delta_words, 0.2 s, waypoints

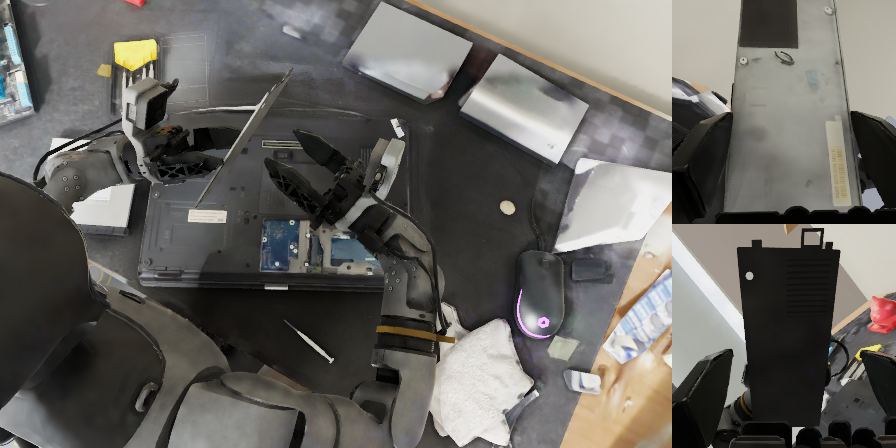R -50 587 268, -77 -28 57, 30 63 72, 81. L -120 602 277, 94 -35 -5, -28 -63 -73, 69. Camera 765, 0 95 30, 100 0 0

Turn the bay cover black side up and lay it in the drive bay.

R left 3 up 2 near 2 ccw 1 tipleft 1 open 1 L right 0 tipaway 0 close 11
